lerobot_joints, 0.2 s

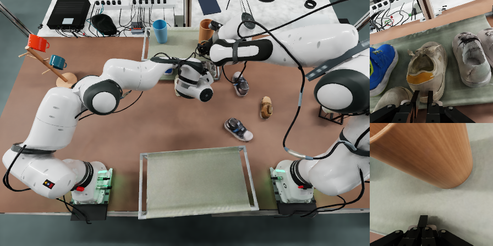R joints 26 30 10 -102 19 163 18, 644 -66 205, 36 43 -83, 7 -90 -44, 0. L joints -30 63 -34 -76 99 114 -97, 608 -11 51, 77 18 -61, -2 -95 -31, 16. Camera -50 18 932, 35 1 -94, -1 -100 -1
{"right_j1.pos": 26.1, "right_j2.pos": 29.5, "right_j3.pos": 9.9, "right_j4.pos": -101.6, "right_j5.pos": 19.3, "right_j6.pos": 163.1, "right_j7.pos": 18.0, "right_grip.pos": 0, "left_j1.pos": -30.2, "left_j2.pos": 63.3, "left_j3.pos": -33.8, "left_j4.pos": -75.9, "left_j5.pos": 98.9, "left_j6.pos": 114.4, "left_j7.pos": -96.9, "left_grip.pos": 18}

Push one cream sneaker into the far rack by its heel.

{"right_j1.pos": 25.7, "right_j2.pos": 30.6, "right_j3.pos": 10.5, "right_j4.pos": -101.5, "right_j5.pos": 19.6, "right_j6.pos": 162.8, "right_j7.pos": 17.3, "right_grip.pos": 0, "left_j1.pos": -32.0, "left_j2.pos": 68.0, "left_j3.pos": -32.6, "left_j4.pos": -68.4, "left_j5.pos": 99.5, "left_j6.pos": 114.2, "left_j7.pos": -94.2, "left_grip.pos": 18}
